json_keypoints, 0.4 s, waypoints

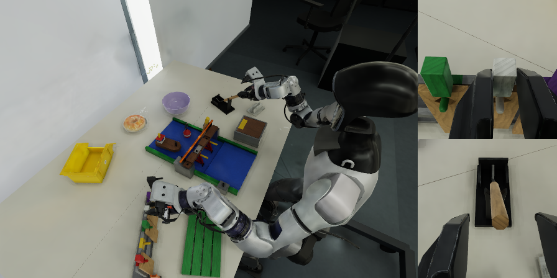R 359 -261 152, 79 -30 -53, -34 -94 1, 42. L 391 317 137, 78 44 -44, 49 -87 1, 14. Camera 143 435 701, 31 -56 -77, -88 -48 0
{"right": {"points": [263.4, -225.5, 215.9, 369.2, -231.9, 151.7, 347.9, -290.2, 152.5]}, "left": {"points": [297.3, 263.6, 189.3, 399.8, 301.8, 137.1, 383.1, 331.2, 136.8]}}

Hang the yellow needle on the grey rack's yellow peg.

{"right": {"points": [263.4, -225.5, 215.9, 369.2, -231.9, 151.7, 348.1, -289.9, 152.4]}, "left": {"points": [297.8, 263.9, 188.2, 403.9, 296.6, 136.9, 380.5, 337.8, 136.6]}}
